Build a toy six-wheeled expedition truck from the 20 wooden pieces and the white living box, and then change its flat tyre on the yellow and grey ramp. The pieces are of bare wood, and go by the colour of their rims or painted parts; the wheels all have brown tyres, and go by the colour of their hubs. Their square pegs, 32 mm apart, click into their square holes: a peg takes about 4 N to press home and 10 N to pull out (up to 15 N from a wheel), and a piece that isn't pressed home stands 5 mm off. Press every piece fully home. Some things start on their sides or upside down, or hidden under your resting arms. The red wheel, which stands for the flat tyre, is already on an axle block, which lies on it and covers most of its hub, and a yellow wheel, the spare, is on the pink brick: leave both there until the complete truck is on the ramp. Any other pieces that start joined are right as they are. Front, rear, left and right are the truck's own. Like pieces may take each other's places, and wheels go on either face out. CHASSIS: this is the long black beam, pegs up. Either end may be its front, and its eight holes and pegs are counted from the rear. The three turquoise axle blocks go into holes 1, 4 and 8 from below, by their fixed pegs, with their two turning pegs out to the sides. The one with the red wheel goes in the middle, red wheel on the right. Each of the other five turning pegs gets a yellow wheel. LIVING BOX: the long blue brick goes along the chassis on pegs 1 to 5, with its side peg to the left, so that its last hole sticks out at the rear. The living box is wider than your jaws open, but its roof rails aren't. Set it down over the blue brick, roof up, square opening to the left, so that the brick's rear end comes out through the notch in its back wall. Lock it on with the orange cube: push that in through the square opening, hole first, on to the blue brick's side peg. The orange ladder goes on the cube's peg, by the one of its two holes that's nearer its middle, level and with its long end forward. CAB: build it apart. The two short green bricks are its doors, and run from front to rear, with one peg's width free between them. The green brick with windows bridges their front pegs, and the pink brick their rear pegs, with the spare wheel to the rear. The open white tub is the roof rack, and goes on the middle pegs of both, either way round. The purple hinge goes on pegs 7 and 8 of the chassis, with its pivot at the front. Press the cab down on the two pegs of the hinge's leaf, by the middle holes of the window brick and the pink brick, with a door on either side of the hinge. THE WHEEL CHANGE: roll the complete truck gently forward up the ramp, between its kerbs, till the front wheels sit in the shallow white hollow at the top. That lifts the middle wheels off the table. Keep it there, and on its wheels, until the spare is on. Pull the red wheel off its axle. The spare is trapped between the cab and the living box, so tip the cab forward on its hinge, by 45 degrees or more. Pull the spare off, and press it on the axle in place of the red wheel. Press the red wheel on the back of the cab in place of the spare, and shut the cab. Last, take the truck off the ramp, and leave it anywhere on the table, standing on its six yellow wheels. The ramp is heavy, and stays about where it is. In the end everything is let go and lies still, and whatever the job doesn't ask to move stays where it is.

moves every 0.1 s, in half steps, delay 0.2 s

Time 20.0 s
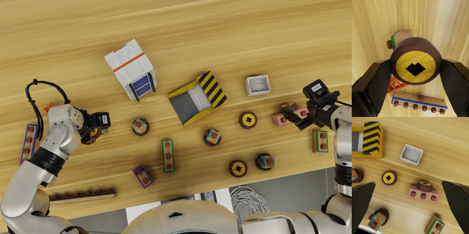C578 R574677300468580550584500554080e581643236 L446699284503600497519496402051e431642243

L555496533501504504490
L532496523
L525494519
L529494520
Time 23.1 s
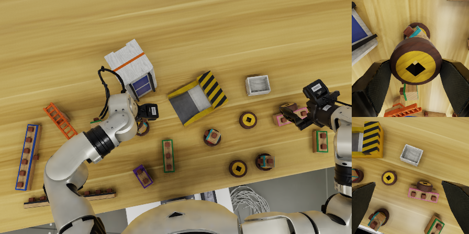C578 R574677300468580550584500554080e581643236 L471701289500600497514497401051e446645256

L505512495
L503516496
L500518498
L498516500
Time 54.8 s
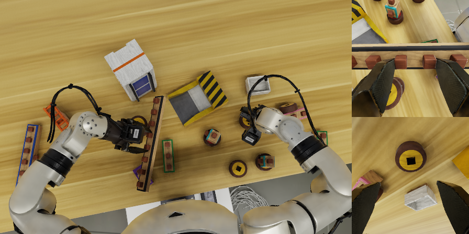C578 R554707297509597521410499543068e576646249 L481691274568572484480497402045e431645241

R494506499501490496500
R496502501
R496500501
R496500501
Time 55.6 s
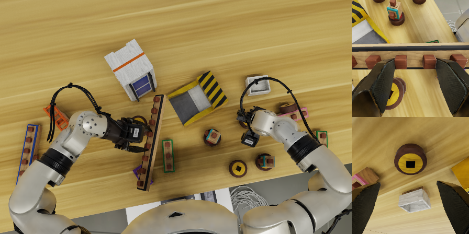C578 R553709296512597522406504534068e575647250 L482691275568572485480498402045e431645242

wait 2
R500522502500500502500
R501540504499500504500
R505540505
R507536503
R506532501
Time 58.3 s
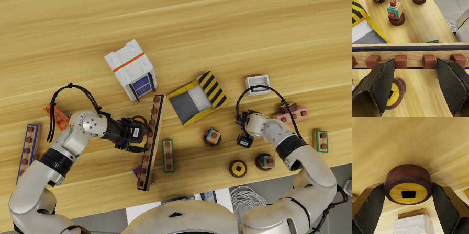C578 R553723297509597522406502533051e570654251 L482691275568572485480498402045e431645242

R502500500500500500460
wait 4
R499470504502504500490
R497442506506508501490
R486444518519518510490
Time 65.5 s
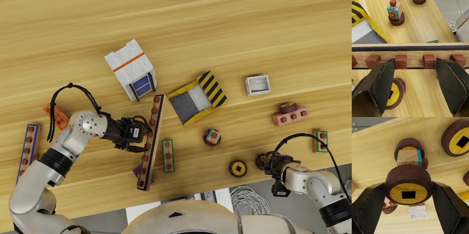C578 R564705265503597525400502503051e582640218 L482691275568572485480498402045e431645242

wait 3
R500502498
R500504498498498502490
R500506498
R502508498
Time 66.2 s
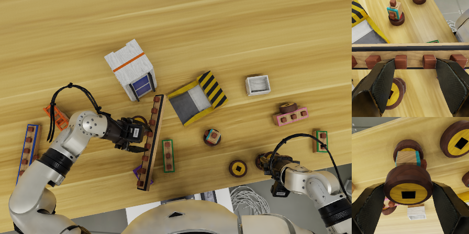C578 R563705265502597524400502503051e582641218 L482691275568572485480498402045e431645242

R502508498
R502508498
R500510498
R500510498
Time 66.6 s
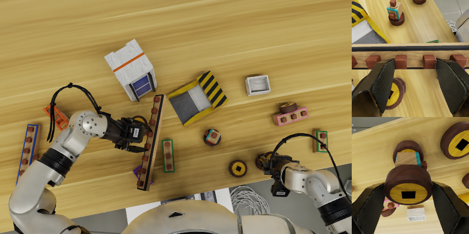C578 R563706265502597523400501502051e581641218 L482691275568572485480498402045e431645242

R500508498
R500504498
R501504496
R501504496
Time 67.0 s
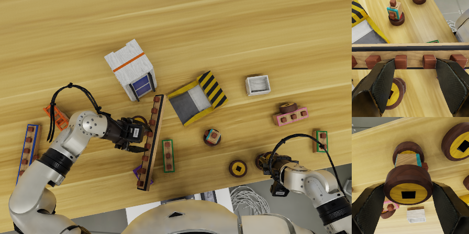C578 R563707265502597523400502502051e581642218 L482691275568572485480498402045e431645242

hold
hold
R501506496
R501512494
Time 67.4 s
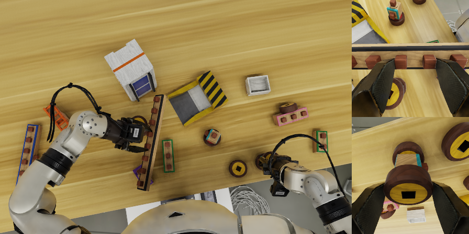C578 R563707265502597524400501502051e581642218 L482691275568572485480498402045e431645242

R502516492496500499490
R502512492
R502508492
R502508492
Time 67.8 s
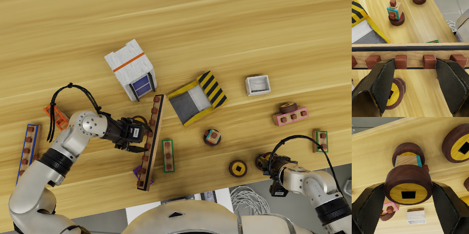C578 R563709265502597524400501502051e581643218 L482691275568572485480498402045e431645242

R501504496498502500490
R500500500500502500490
hold
hold
hold
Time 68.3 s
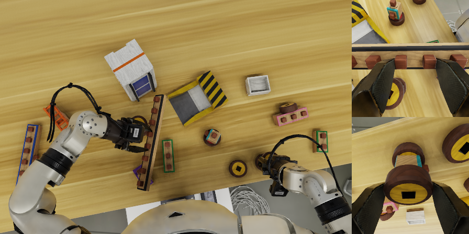C578 R563709265502597524400502501051e581642218 L482691275568572485480498402045e431645242

hold
R494472501501502504490
R487442502501502506490
R459422514506502520490
R432418526510504532490
R419424527511506541490
R420428525508506542490
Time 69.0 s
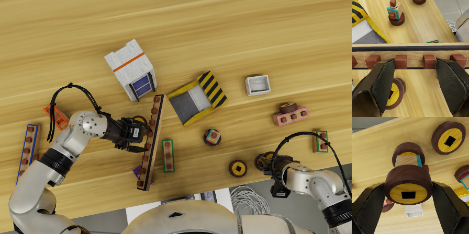C578 R560700265496597524400495503051e582638218 L482691275568572485480498402045e431645242

R421436528508506542490
R423440530506506542490
R424450534506504542490
R424458534504504544490
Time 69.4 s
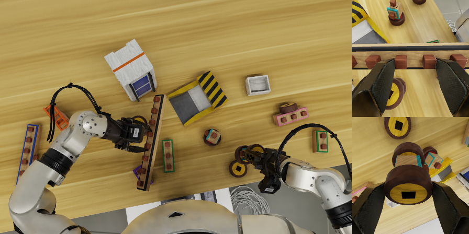C578 R545687270471591529406468507051e582637219 L482691275568572485480498402045e431645242

R450478519500502531490
R453492523497504526490
R443500534499504526490
R443502534499504526490
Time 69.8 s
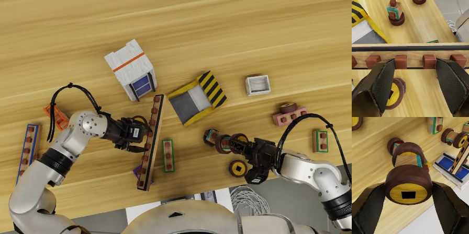C578 R535682275455583532413451507051e582639223 L482691275568572485480498402045e431645242

R445518530496504522490
R447528535497502518490
R443532540497502516490
R448542537496502509490
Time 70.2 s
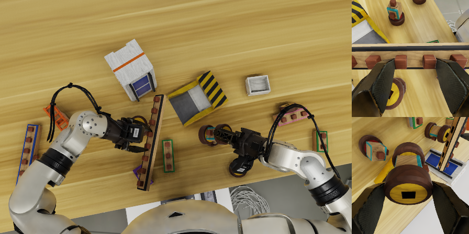C578 R525683282443575533422438508051e581646230 L482691275568572485480498402045e431645242

R450544539499502506490
R454542538
R473528525500502500490
R477522522
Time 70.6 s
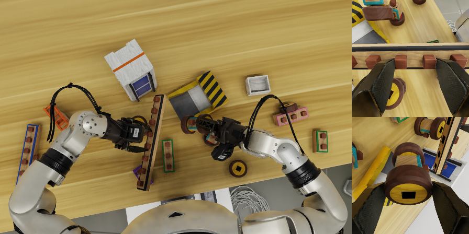C578 R513690290438571533427432509051e574656239 L482691275568572485480498402045e431645242

R477516524
R475512526504500503490
R482512521
R482506519
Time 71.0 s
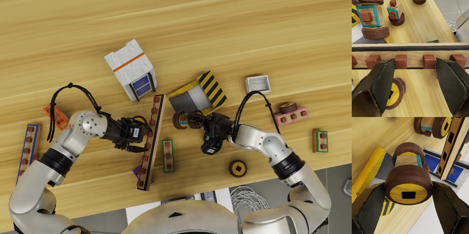C578 R510694293438571533427432510051e570660242 L482691275568572485480498402045e431645242

R482502517
R485500515
R485498515
R484496517506500503490
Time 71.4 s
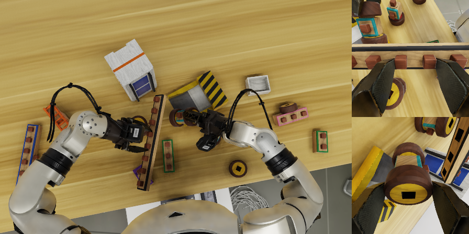C578 R507697295438572533427432510051e567662245 L482691275568572485480498402045e431645242

R485496515506500503490
R490494512
R492490509
R494486509
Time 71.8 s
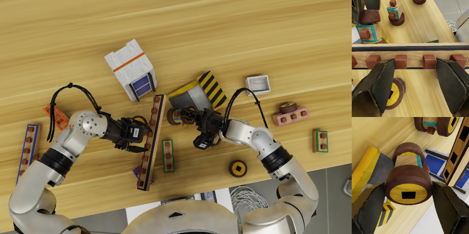C578 R506699296438571533427432510051e565663246 L482691275568572485480498402045e431645242

R492486509
R493486507
R495486507
R495488505
R495490505
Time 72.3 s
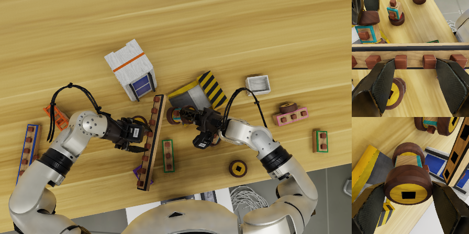C578 R505699297438571534427432510051e565663246 L482691275568572485480498402045e431645242

R499494504
R500496502
hold
hold
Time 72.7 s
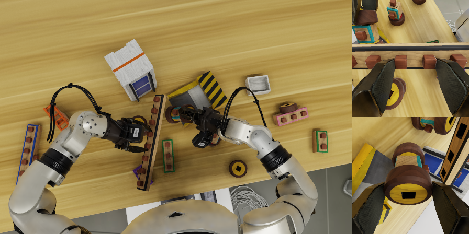C578 R505698297438570534428432508051e565663246 L482691275568572485480498402045e431645242

hold
hold
R491508515
R485514526500502500490
R485520524
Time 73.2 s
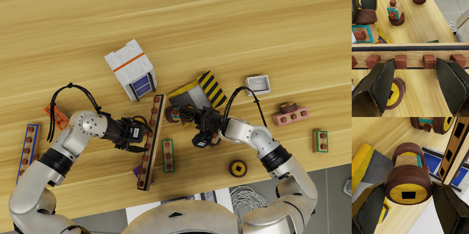C578 R504697298437569535428431508051e564663247 L482691275568572485480498402045e431645242

R485516513
R484506511498500500490
R486504508
R489500502
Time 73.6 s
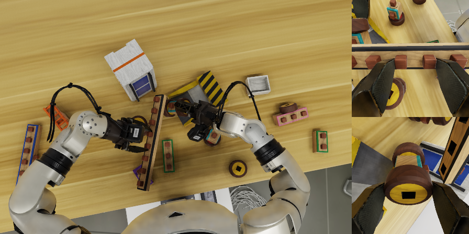C578 R502698302437569536429430509051e561664250 L482690275568572485480498402045e431645242

R486494499
R482486501
R480484500
R486490499
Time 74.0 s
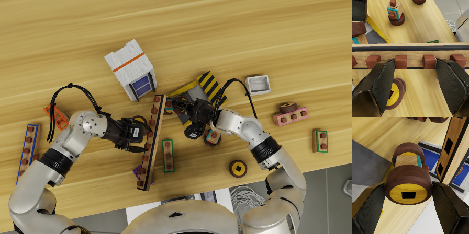C578 R500697303437569536429431510051e560664251 L482690275568572485480498402045e431645242

R490496498
R494498497
R494498497
R494500497
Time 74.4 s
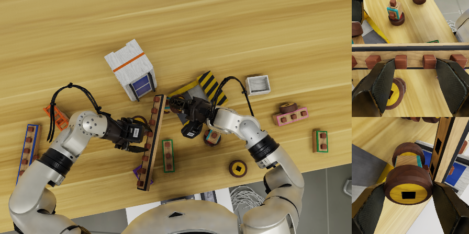C578 R498696303437569536429431510051e559664252 L482690275568572485480498402045e431645242

R496502499
R496500499
hold
hold
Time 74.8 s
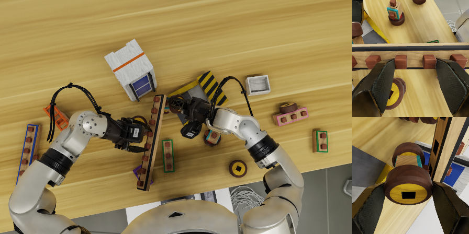C578 R498695303437569535429430510051e559664252 L482690275568572485480498402045e431645242

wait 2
R498500500
R496498501
R496496501
R494494501
R496494501
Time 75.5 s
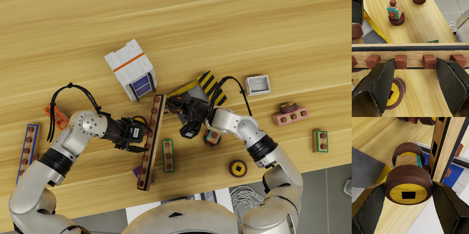C578 R497695303437569535429431509051e558664252 L482690275568572485480498402045e431645242

R492492500
R492490500
R492492500
R492492498
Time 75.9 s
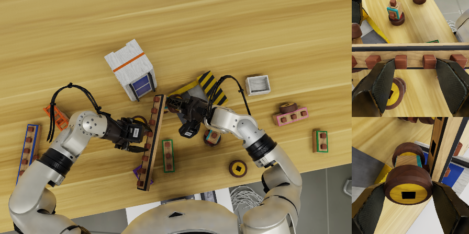C578 R497695303438570535428431510051e558664253 L482691275568572485481498402045e431645242

R494494499
R496496499
R498496500
R498498498
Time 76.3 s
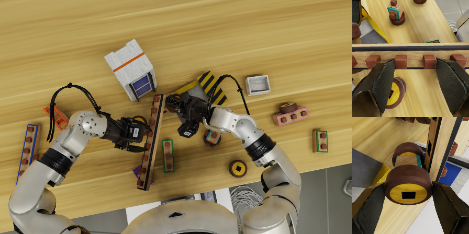C578 R496694304437570535428431510051e557664253 L482691275568572485481498402045e430645241

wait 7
R496496501
R493492503
R483480505501498504490 L505502493498502500490
R475472505505498507490 L509506487496504497490
R469466504506496511490 L509508483494504497490
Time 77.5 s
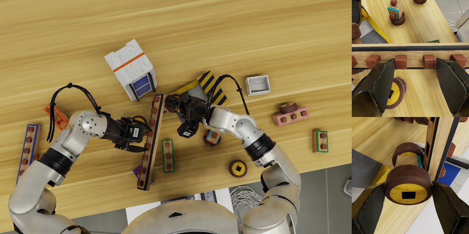C578 R496694303438570535428432510051e557664253 L482691275568572485481498402045e430645241

R473468503506496511490 L510506481494506497490
R475470503506496511490 L507506483494506497490
R479474502504496511490 L507506483496504499490
R479474502504496509490 L507506483494504499490
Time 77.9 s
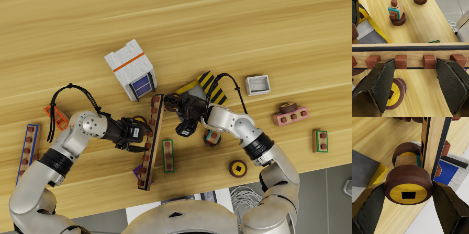C578 R495693304438570536428432510051e557664254 L482691275569571486481498402045e431645241

R484482501502496509490 L507504487496504499490
R487486502503496507490 L504504491
R492492500503498505490 L501502494
R498496502 L499500496498502502490
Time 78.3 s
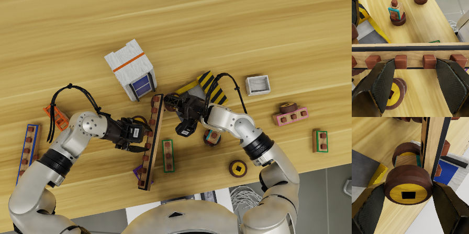C578 R495693304438570536428432510051e557664254 L482691275569571486481499402045e430645241

R500500500502500502490 L498500498
R502502500500500500490 L500498500
R502504500 L500498500500500502490
hold
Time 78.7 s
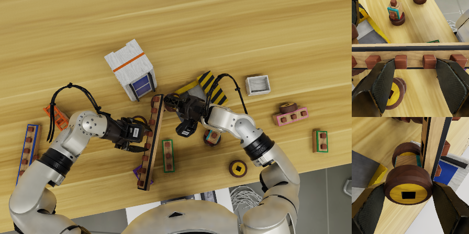C578 R495693304438570535428431510051e557664253 L482691275568571485481498402045e431645242

hold
hold
hold
R502502500500500500521
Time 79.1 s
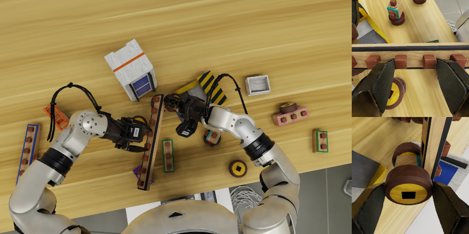C578 R495693304438570535428431510051e557664253 L482690275568572485481497402045e431645242

R502502500500500500521
R502502500500500498517
R508506502 L497500506
R508506502 L497500506
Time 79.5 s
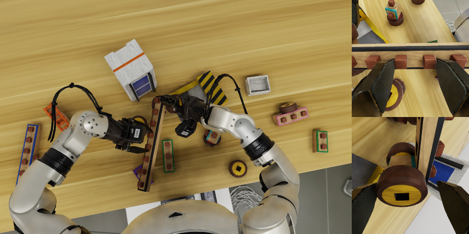C578 R494693303436568535430429509069e557664253 L482691274568572484480497402045e431645242

R506504501 L497500506
R506502501 L497498504
R504502501
hold
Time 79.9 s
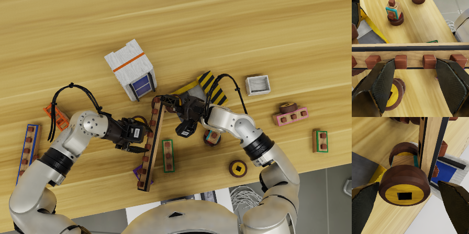C578 R495693304437569535429430509070e557664253 L482691274568572484480497402045e431645242

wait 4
L484496477
L466490453
L458486435
L480486453
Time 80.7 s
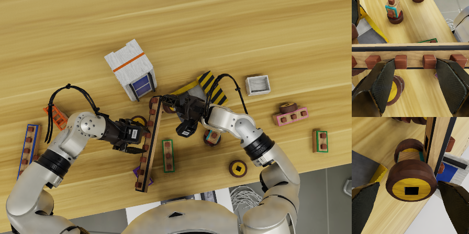C578 R495693304437570535428431509070e557664253 L477690271566573485482496402045e428644239

L484474458501504494490
L476466455
L464458444
L482468458
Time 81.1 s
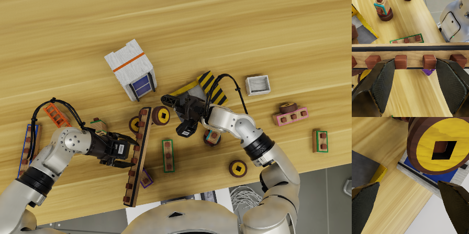C578 R495693304437570535428431509070e557664253 L471686263567573486481498402045e424639230

L468478477
L447486492
L435490498
R515484495 L460496498
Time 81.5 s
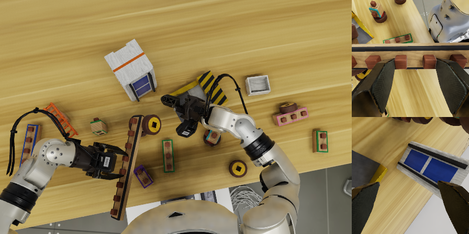C578 R495693304437570535428431509070e558664253 L465681258567572484479498402045e421633224

R532468490 L486500497
R548466473497500493500 L494502497
R551470457496498487500 L496502497
R540476461496498487500 L496502497
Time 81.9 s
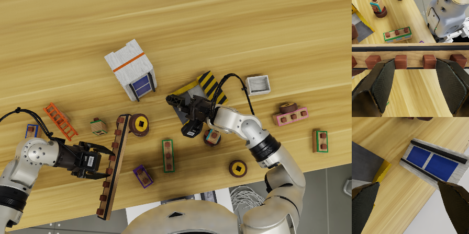C578 R501690302440571536426433510070e561663251 L460680258568572485479499402045e421633223

R540488459497498483500 L498504498
R548502452494498477500 L498504498
R551508447495498475500
R549510448495498475500
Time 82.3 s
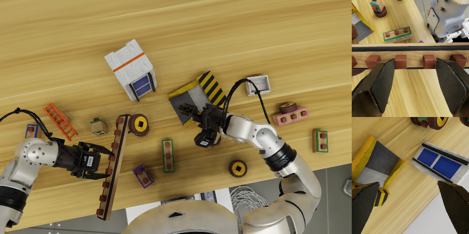C578 R510689294449580533418443511070e568660246 L460680258568572485480498402045e421633223

R551514447495500473500
R553516449495500473500
R553520449497498473500
R557524450497498471500
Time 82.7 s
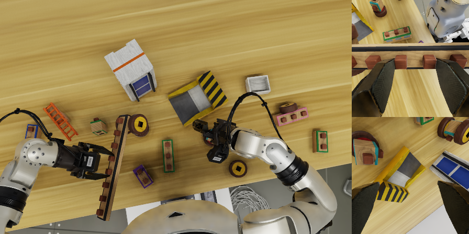C578 R519692284463588530410458512070e573657240 L460680258568572485480498402045e421633223

R557526450495500471500
R554530451497500471500
R556534452497500471500
R554534453497498471500
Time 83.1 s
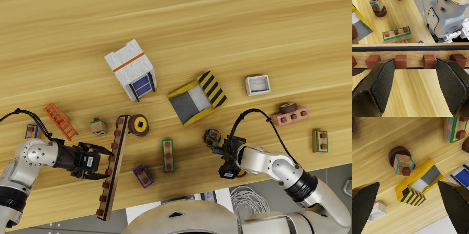C578 R528696276477593527405473513070e576654233 L460681258568572484480498402045e421633223

R539524467498498479500
R532522472497498483500
R530524471497498485500
R528526471497498485500
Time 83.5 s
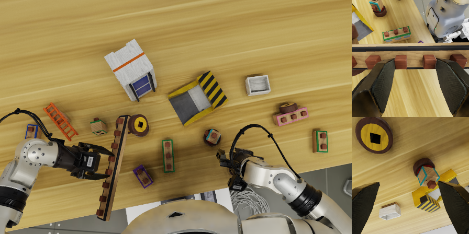C578 R536701269491596526402487513070e578652227 L460681258568572484480498402045e421633223

R521522474496498487500
R517520477496498491500
R513518476493498493500
R512516478493498493500
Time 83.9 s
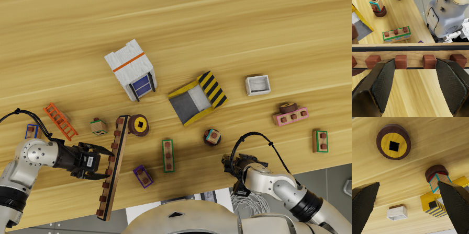C578 R540704266498597526401495513070e578651224 L460681258568572484480498402045e421633223

R512516478495500493500
R513516476495500493500e496506481 Le499490504
R513516476495500493500 Le499490504
R511512484495498495500
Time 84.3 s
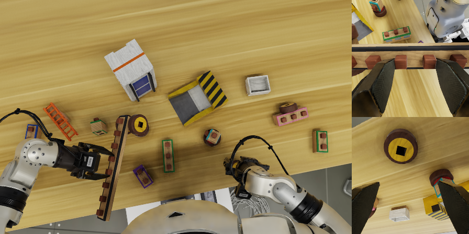C578 R542706264502597525401498512070e578651223 L460681258568572484480498402045e421633223

R508508489
R504508489
R502506488 L499496504
R504506489
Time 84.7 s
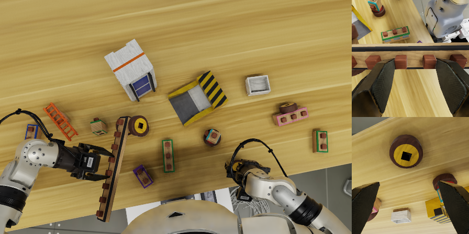C578 R543707262503597525401501512070e578652221 L460681257568571484480497402045e421632223

R502506488
R502506492
R501504494
R499504494
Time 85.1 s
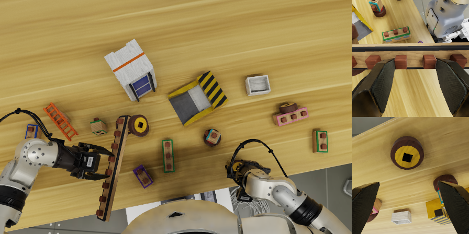C578 R543707262504597524401501512070e578652221 L460680258568572484480497402045e421631223

hold
hold
hold
hold
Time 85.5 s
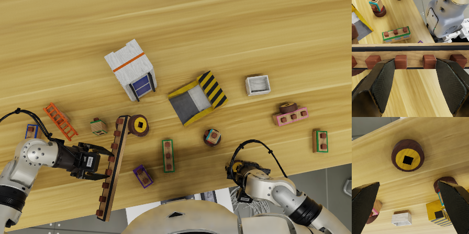C578 R543708261504597523401501512070e578652221 L460680258568572484480497402045e421631223

R500524498
R501542496
R503542496
R505536497
R502532500
